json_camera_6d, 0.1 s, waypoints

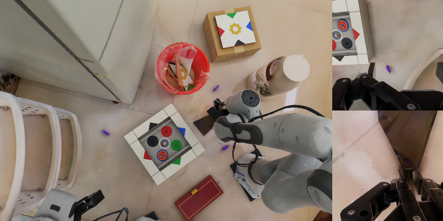R 271 12 1107, -10 16 98, -62 -78 7, 18. L -241 275 659, 7 6 100, -87 49 3, 88. Camera 1100, 5 -12 -99
{"right": {"position": [0.271, 0.012, 1.107], "rotation": [-0.776, 0.604, -0.181, -0.622, -0.780, 0.067], "gripper": 0.018}, "left": {"position": [-0.241, 0.275, 0.659], "rotation": [0.486, 0.870, -0.083, -0.871, 0.490, 0.035], "gripper": 0.088}}

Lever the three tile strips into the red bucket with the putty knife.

{"right": {"position": [0.271, 0.012, 1.107], "rotation": [-0.775, 0.605, -0.181, -0.623, -0.779, 0.065], "gripper": 0.005}, "left": {"position": [-0.241, 0.276, 0.658], "rotation": [0.491, 0.868, -0.081, -0.868, 0.494, 0.035], "gripper": 0.088}}
